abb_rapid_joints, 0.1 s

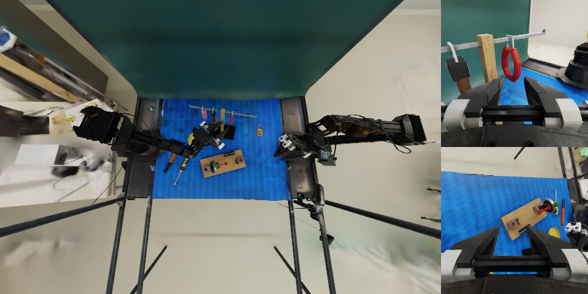R joints -2 -51 47 35 62 -97, -92 -252 270, -48 54 -69, 20 83 52, 44. L joints -12 11 35 -60 -65 37, 64 -10 226, 64 -77 2, -77 -64 0, 29. Camera -158 7 802, 20 0 -98, 1 -100 0
T_ROB_R: MoveAbsJ [-1.9,-51.5,47.5,34.9,61.6,-97.5], vmax, fine, tool0;
T_ROB_R: g_MoveTo 44.4;
T_ROB_L: MoveAbsJ [-12.5,11.0,35.3,-60.5,-65.3,36.6], vmax, fine, tool0;
T_ROB_L: g_MoveTo 28.9;

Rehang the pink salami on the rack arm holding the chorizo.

T_ROB_R: g_MoveTo 45.3;
T_ROB_L: MoveAbsJ [-14.2,9.6,36.8,-61.1,-66.2,36.4], vmax, fine, tool0;
T_ROB_L: g_MoveTo 30.0;
